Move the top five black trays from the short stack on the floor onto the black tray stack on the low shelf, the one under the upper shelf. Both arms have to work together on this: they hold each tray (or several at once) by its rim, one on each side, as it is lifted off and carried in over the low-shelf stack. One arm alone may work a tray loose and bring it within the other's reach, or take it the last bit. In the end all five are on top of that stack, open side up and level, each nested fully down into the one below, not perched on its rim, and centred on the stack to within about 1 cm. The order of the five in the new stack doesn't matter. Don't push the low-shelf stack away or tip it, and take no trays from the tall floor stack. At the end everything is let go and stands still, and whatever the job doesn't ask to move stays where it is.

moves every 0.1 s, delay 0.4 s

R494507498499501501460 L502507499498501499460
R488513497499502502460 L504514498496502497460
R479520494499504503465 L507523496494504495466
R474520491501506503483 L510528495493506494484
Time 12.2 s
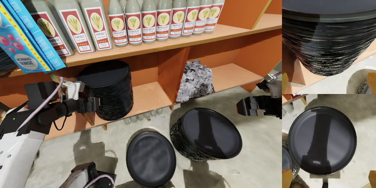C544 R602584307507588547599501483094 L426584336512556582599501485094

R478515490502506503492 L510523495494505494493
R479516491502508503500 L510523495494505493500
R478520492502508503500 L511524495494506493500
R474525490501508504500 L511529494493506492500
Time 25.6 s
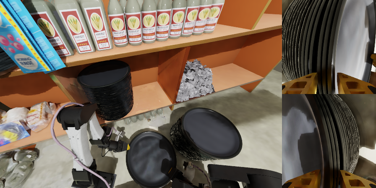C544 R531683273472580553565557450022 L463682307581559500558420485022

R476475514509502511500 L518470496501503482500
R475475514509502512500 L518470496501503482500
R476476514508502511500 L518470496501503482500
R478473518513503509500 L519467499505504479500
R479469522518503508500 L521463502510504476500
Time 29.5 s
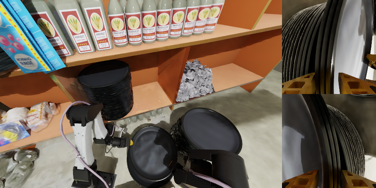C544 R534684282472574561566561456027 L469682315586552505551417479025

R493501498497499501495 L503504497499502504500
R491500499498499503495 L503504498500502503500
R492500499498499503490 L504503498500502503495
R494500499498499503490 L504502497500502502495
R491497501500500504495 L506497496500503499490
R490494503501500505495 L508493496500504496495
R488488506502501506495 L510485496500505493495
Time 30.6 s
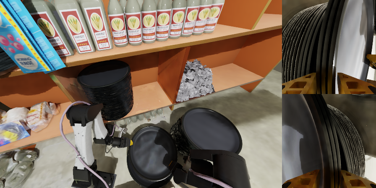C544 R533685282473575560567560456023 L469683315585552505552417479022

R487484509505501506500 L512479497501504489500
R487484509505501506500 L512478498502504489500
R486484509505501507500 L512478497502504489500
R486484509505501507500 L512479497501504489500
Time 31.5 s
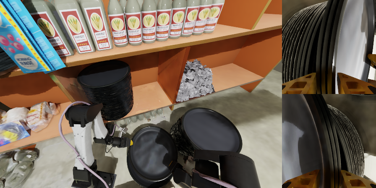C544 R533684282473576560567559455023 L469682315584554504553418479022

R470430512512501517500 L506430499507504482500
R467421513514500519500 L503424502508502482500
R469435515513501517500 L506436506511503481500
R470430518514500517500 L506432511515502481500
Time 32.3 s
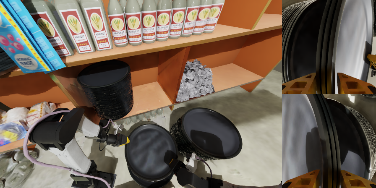C544 R531666281467572561562565456023 L465665312583556502556418489021

R473420522514497517500 L508426523518501483500
R474431519512497515500 L509437519516502483500
R474416520514495517505 L507424521517501484500
R476427517513496516500 L509435518515502484500
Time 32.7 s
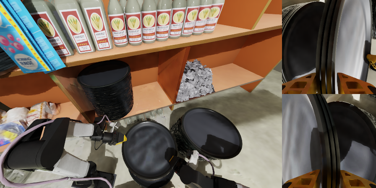C544 R529656283463568563559570459022 L462655312583555505555417491021

R476413519514494518500 L508423520517501484500
R478425516513495516500 L510434517516502484500
R477432512512495515500 L510443516516502484500
R480421512513494516500 L510432514515501485500
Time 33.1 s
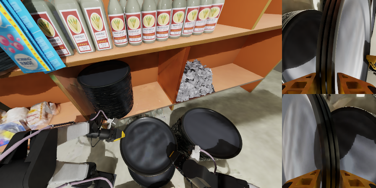C544 R529647287460564565557573462021 L461645314583555509555417491021

R479425511512494516500 L510437511514502485500
R479430510513494516500 L510441513515502485500
R481418512515494517500 L509431512515502485500
R481422509513494517500 L509436510513502486500
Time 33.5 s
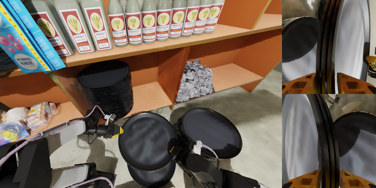C544 R528639289458562567555576464021 L460637316584554512555417490021

R481425508514494516500 L510439512516503486500
R484413510516493517500 L510429509515501486500
R484418507514493517500 L510436506514502486500
R483422506515493517500 L510440507515502486500
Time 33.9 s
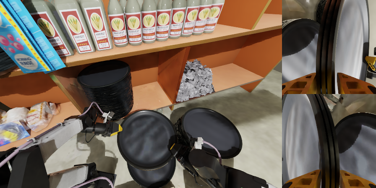C544 R528633291456560567554577466021 L460630316583554514555417491021

R485410507516493518500 L510430505514501486500
R485415505514493518500 L509436503513502487500
R485419505515493518500 L510440504514503486500
R485428503515494517500 L511451504513504486500
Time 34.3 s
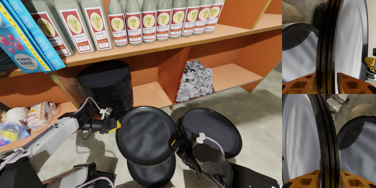C544 R528627293454558567553579468021 L460623318583553518555417490021

R487413503515492519500 L510437500512502487500
R487413503515492519500 L510437500512502487500
R486416502516493518500 L510440501514503487500
R487426500516494517500 L511451500513504487500
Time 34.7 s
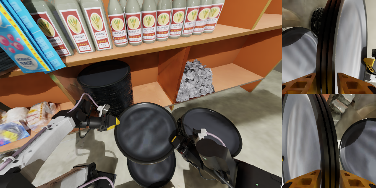C544 R528621295452556568552580470021 L459617318583552521555417490021

R489410500516492519500 L510437496512502487500
R489411500516492519500 L510438496512502487500
R488414499517492518500 L510440498514503487500
R489424498516493517500 L511451497513505487500
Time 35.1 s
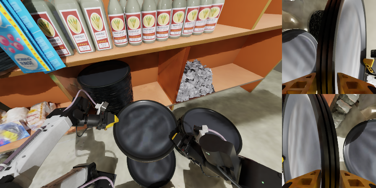C544 R528617296450555567551581472021 L459611319582552523555417491021

R491407499517491519500 L510437493512502488500
R491408498517491519500 L510437494512502488500
R489412497518492518500 L510440496514503488500
R489425495516493517500 L510452495514505488500
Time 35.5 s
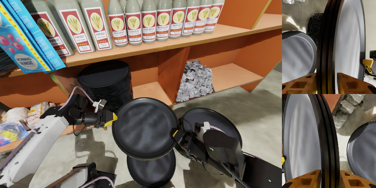C544 R528612297448553567550582473021 L459606319582552525555417492021

R491409496517490518500 L509439491513503489500
R491410496517491518500 L510439491513503489500
R490413495517491518500 L511442493514504489500
R490427493516492516500 L511454493514505489500
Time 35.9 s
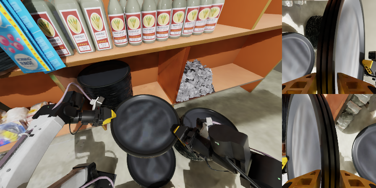C544 R529606299446550568548584476021 L458600319581551528555416494021

R491412495516489517500 L508441489513501489500
R491413494516490517500 L508441489513502489500
R489416493517490517500 L509444489514503490500
R490428490516491515500 L510454490514505490500
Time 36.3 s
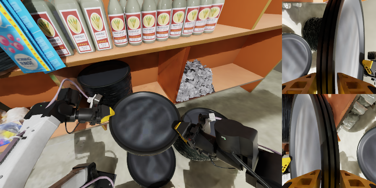C544 R529600300444547568546586478021 L458595318581550530554416495021

R492413492516489517500 L509441486513502490500
R492413492517489517500 L509441486513502490500
R490416490518489516500 L509444487515503490500
R491428487517491514500 L510455487514505491500
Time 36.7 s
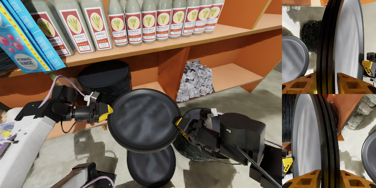C544 R529594302441545567544588480022 L458590318581549533553415496021

R490414493517488516500 L507442484513501490500
R490414493516488516500 L507442485513501490500
R490418490517488515500 L509446486514503491500
R492430484516490514500 L511457485514506492500
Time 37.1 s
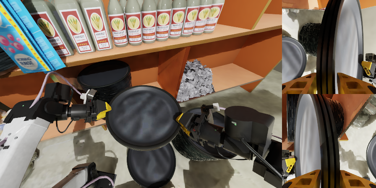C544 R529589303439542567542589482022 L458584317580548537552415498021

R491416489517487515500 L508443482514501491500
R491417489517487515500 L508444482514501491500
R490420486517487514500 L509447482515503491500
R487415493518484515500 L504442481515498491500
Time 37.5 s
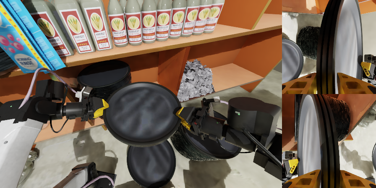C544 R529583306436539566539591484022 L456579317578547541551414500021

R487421493517485514500 L505448484514500492500
R487428487517486513500 L507452483515502493500
R486420491517484514500 L504446481515498492500
R487422491517485513500 L505448482515500493500
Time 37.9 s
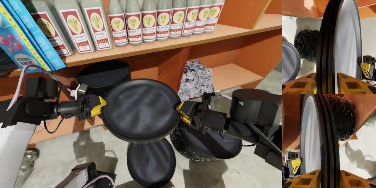C544 R528577309432536564537592487022 L455574316576545547549413503021

R488426486517486512500 L508452482515502494500
R486432489517485512500 L506458484515501494500
R480432500517483512500 L500459487515497494500
R475431508517481512500 L497458490516495494500
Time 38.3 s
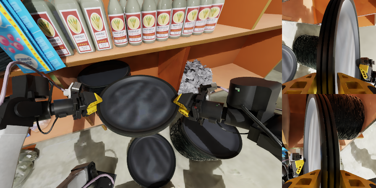C544 R525572314427533560533594490022 L452568317572542554546412507021

R473436508516481512500 L496463492515495494500
R473438507516482512500 L496467493515496495500
R475441503516483511500 L498472493513498495500
R475443504515484511500 L499478495512499495500
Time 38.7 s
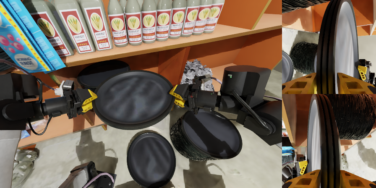C544 R522567321422528556530595494022 L449564318567539563543410509021

R473444506514485511500 L498481498512499495500
R477442501514486511500 L501481496511501495500
R475443500514487511500 L500481496510501496500
R473441502514487511500 L498480499511501496500
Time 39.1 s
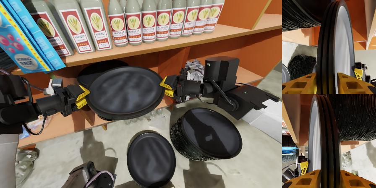C544 R514566333416524548526597498022 L442561321558534574540409511021

R478439496514489511500 L502479497512502497500
R477442496513490511500 L501482498510502497500
R476444498511491511500 L500484499509502496500
R472445504511491512500 L496485503509501496500
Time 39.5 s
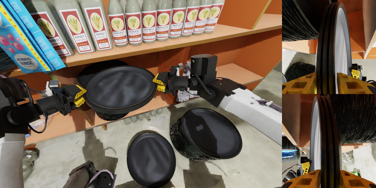C544 R507568343412521542523597500021 L436563325551531580536407513021

R472447505509492512500 L496487505508501496500
R474450505507494511500 L496489506506501495500
R474453504505495511500 L496491508505501494500
R474457504504496511500 L495492509505501494500
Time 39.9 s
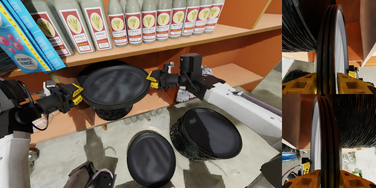C544 R500570351410519538521598502021 L430564330546527585532406512021

R473460504502496511500 L495493509504501494500
R473464505501497511500 L494495510503501494500
R473468505500498510500 L494495511503500494500
R473472504499498510500 L494496512503500494500
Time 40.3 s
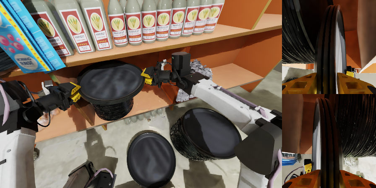C544 R494570360408515536518598505022 L424565335542522588528405511021

R474475504499499509500 L494497512502500494500
R478477497499498508500 L497497508502500496500
R483483494498499506500 L498499504500500497500
R486488493497499504500 L499501501500499498500
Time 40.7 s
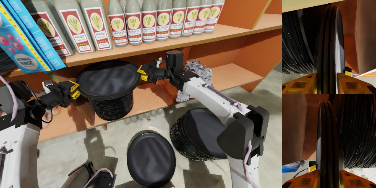C544 R489569368408511537513599505022 L420566340541519589524403509021

R487492494497499504500 L498502501500499498500
R488495495497499503500 L498503501499499499500
R488497496497500503500 L497505501499498499500
R489500497497500503500 L496506501
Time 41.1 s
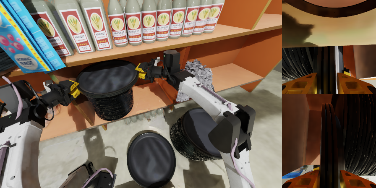C544 R487569372408508538510599503023 L418566343540517590520402510021

R490502499496500502500 L496507502498497499500
R490505500495501502500 L495509502497497499500
R491506500495501502500 L494510502497497499500
R491506500495501502500 L494509502497497499500
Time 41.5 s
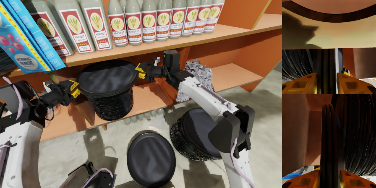C544 R487569372408508538510600503022 L418567343540516590519402510021

R490506500495501501500 L495509502497497499500
R490506500496501501500 L495509502497497499500
R491505500496501502500 L495509502497497499500
R491506500496501501500 L495509502497497499500
R491506500496501501500 L495509502497497499500
R491506500496501501500 L496509502498498499500
R491506500496501501500 L496509502498498499500
R491506500496501501500 L496509502498498499500
R491506500496501501500 L497509502498498499500
R491506500496501501500 L497509502497498499500
R491506500496501501500 L496509502497498499500
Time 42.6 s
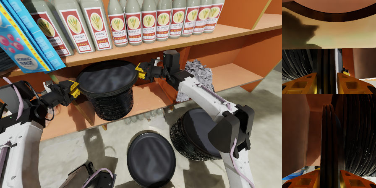C544 R487569372408508538509600502022 L418567343540516590518402510021

R491505499496500501500 L496508502498498499500
R491505499497500501500 L496508502498498499500
R494504499497500501519 L497507502497498499521
R496503499497500501519 L498505501497498499521
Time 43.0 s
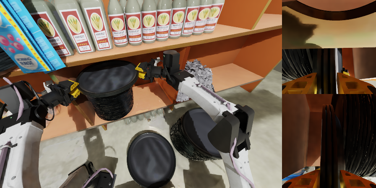C544 R487569372408507539509600502022 L418567343540516590518402509021

R497502497497499500512 L498501501499498500511
R500501498 L499495500
R505500498499501499500 L495495496501497502500
R508500498499503499500 L491495492500496502500
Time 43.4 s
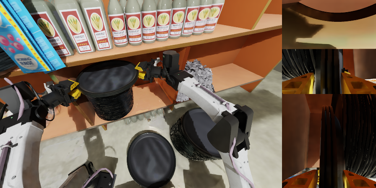C544 R486569373408507540508600500035 L417568344540518590516402512036

R518499491496506497500 L486491482500494501500
R527491482495509495500 L479485474500491500500
R530488470493511493500 L486484468500490501500
R528486462494511492500 L497481467501491503500
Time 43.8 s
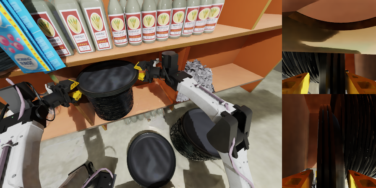C544 R486570373409508540508600498041 L417569344539518590516402513041

R527483459495511492500 L510470463505493507500
R518483469499507495500 L511467473508496509500
R508480465502506496495 L514475478508498510500
R502482458502507496495 L517486480506498509500
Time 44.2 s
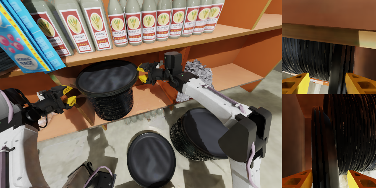C544 R491571367413516547512599489042 L411572336530525592505403524042

R498482450501508496493 L520492477505497508500
R501478462503506498495 L514495483504497507500
R502480465504507500490 L510500491502499505500
R500488464504508501490 L508502496500500503500
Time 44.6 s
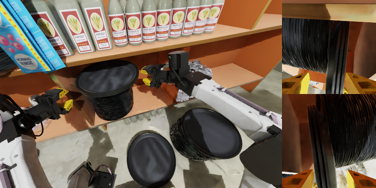C544 R495571358419525553518597481039 L414569328524524594507403523042

R494492457503509501492 L511504496500501503500
R497487466503507501500 L510499496501501504500
R500485468505508504491 L506497497502500504500
R501488467508509506492 L502496498502499503500
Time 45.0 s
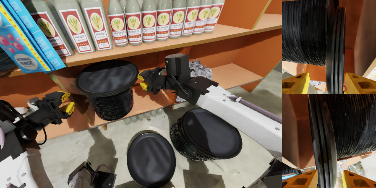C544 R491569347423527558520596481027 L419568322521522595511403521042

R498495458507509506500 L501495497502499503500
R502494468505507504500 L502494497502500503500
R503494473507509506500 L502493497502500503500
R502492475510511509500 L503493498503500503500
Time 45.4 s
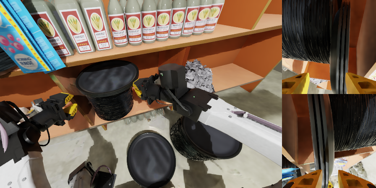C544 R486569336426524563517597483017 L421570322522524594512403522042

R500496473509510508500 L502492498503500503500
R499497487505508504500 L502492498503500503500
R502494502503507502500 L502492498503500503500
R500492509503505502500 L502492498503500503500
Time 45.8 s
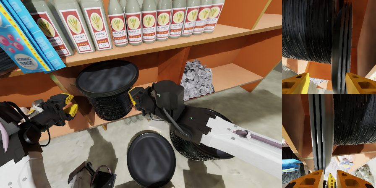C544 R481570325429513569509599490015 L421571322522525594511403523042

R495494509502503501500 L502492498503500503500
R493493507 L502492498503500503500
R494486505503501502500 L502492498503500503500
R495483504503500503500 L502493498503500503500
